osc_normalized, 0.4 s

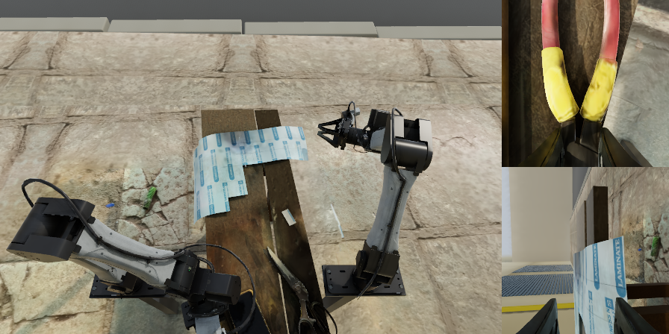R 494 -257 34, 36 93 -12, 2 -13 -99, 38. L -111 86 17, -43 -17 -89, -39 92 1, 25. Camera -180 -7 873, 53 0 -85, -1 -100 0

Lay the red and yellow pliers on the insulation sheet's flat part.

[-0.001, -0.001, -0.002, 0.000, 0.000, 0.000, 0.21, 0.052, -0.012, 0.197, 0.015, -0.011, 0.037, 0.82]
